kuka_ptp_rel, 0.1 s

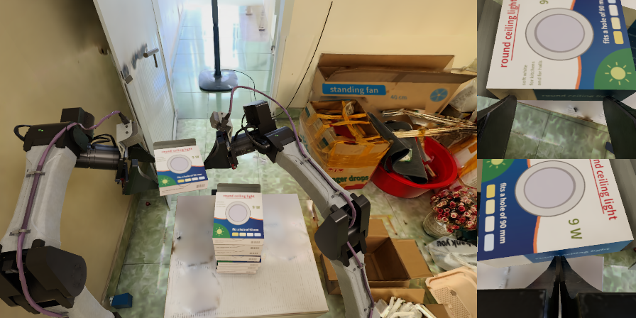R joints 30 131 135 -37 -68 -27, 394 94 292, -20 96 -20, 98 19 -7, 0. L joints 9 100 112 -85 62 71, 354 228 316, 27 -86 -44, -96 -30 0, 87. Camera -60 16 835, 66 -2 -75, -1 -100 2

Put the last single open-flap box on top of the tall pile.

R: PTP_REL {A1 -0.21, A2 -1.55, A3 -0.40, A4 -2.60, A5 0.60, A6 -1.35}
L: PTP_REL {A1 -1.15, A2 -0.78, A3 0.22, A4 0.19, A5 -0.70, A6 -0.95}
L: GRIP(87.0)
